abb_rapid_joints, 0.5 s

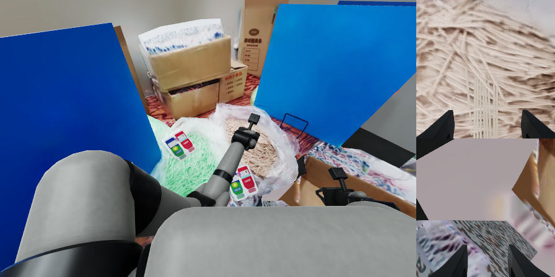R joints 48 24 49 -142 8 59 -43, 308 -421 70, 57 0 -82, -1 -100 0, 27. L joints 4 -20 -32 -88 -18 47 -4, 589 -166 137, 68 -44 -59, -54 -84 1, 45. Torso joints 545. Base. Camera 64 58 657, 70 0 -72, -1 -100 0
T_ROB_R: MoveAbsJ [48.3,24.4,49.1,-141.6,7.8,59.4,-42.9], vmax, fine, tool0;
T_ROB_R: g_MoveTo 26.7;
T_ROB_L: MoveAbsJ [3.8,-20.1,-32.1,-87.7,-18.1,46.7,-3.9], vmax, fine, tool0;
T_ROB_L: g_MoveTo 44.5;
Set_torso [545.3];
Set_base [0.0,0.0,0.0];

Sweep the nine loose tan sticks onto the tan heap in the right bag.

T_ROB_R: g_MoveTo 27.4;
T_ROB_L: MoveAbsJ [6.2,-14.6,-36.3,-103.6,-16.6,57.5,-3.6], vmax, fine, tool0;
T_ROB_L: g_MoveTo 45.3;
Set_base [-0.3,0.1,0.0];
